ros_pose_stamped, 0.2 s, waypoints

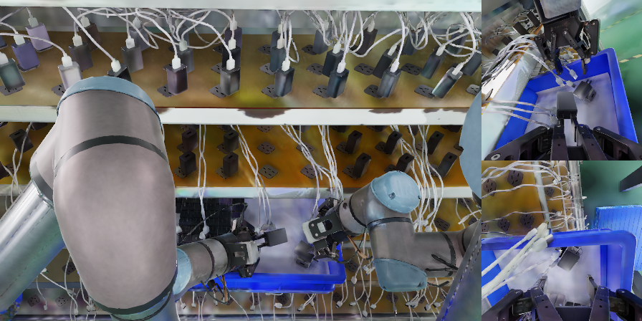R 391 -183 -96, 30 30 -90, -95 17 -26, 64. L 378 -52 -87, 58 -59 -56, -77 -16 -62, 15. Camera -110 6 661, 71 -2 -70, -1 -100 1
right_pose: {position: {x: 0.3911, y: -0.1828, z: -0.0955}, orientation: {x: -0.644, y: 0.733, z: 0.017, w: 0.218}}
right_gripper: {position: 0.0635}
left_pose: {position: {x: 0.3776, y: -0.0517, z: -0.0873}, orientation: {x: -0.603, y: 0.647, z: -0.466, w: 0.011}}
left_gripper: {position: 0.0151}

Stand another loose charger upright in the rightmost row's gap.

right_pose: {position: {x: 0.3911, y: -0.1828, z: -0.0955}, orientation: {x: -0.642, y: 0.736, z: 0.018, w: 0.214}}
right_gripper: {position: 0.0645}
left_pose: {position: {x: 0.3916, y: -0.0531, z: -0.0921}, orientation: {x: -0.496, y: 0.750, z: -0.405, w: 0.166}}
left_gripper: {position: 0.0000}
